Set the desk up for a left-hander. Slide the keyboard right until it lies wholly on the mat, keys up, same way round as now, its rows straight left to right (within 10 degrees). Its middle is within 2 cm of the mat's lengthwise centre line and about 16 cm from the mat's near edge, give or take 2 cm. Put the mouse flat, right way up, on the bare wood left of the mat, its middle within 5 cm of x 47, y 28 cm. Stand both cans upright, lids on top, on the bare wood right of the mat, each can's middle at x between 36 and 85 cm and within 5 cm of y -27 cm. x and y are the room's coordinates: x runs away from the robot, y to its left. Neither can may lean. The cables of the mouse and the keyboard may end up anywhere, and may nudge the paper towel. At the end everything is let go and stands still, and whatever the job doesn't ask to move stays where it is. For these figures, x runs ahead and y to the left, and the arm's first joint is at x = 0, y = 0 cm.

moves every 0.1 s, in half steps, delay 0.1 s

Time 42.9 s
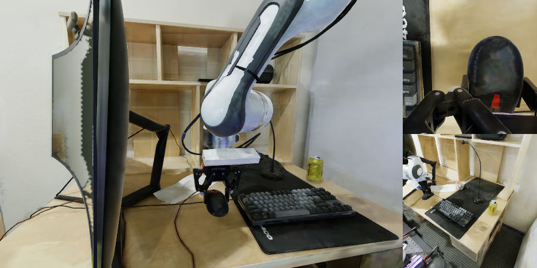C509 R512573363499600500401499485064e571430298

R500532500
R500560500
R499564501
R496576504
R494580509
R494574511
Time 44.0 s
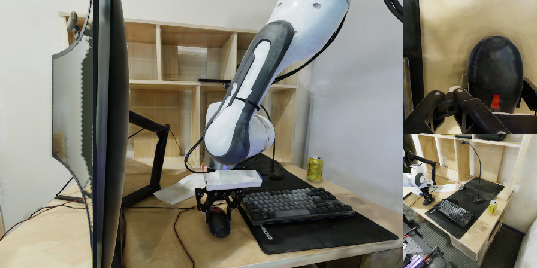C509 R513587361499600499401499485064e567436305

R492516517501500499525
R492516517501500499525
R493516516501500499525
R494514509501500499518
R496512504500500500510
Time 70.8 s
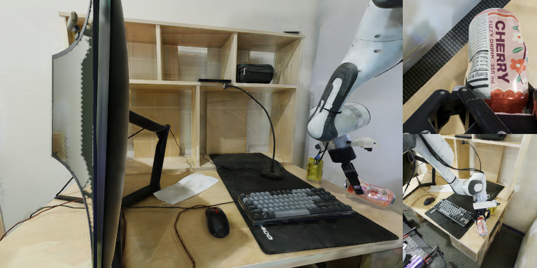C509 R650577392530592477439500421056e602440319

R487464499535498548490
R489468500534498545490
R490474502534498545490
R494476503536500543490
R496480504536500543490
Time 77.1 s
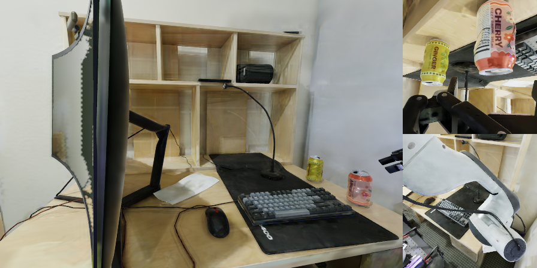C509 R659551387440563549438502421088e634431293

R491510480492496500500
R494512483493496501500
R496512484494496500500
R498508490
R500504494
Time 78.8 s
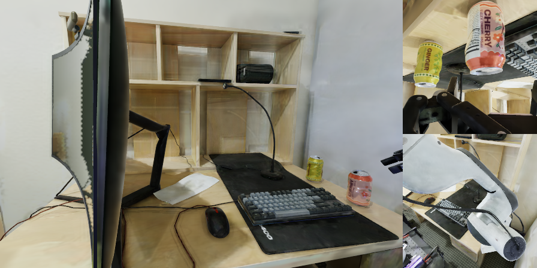C509 R657552384439564546440500420088e633430292

hold
hold
hold
hold
hold
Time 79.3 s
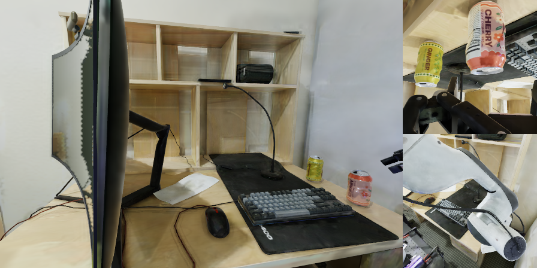C509 R658552385439564546440500420088e633430292

hold
hold
hold
hold
hold
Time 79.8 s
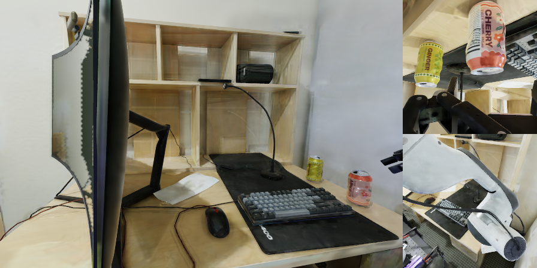C509 R658552385439564546440500420088e633430292

done
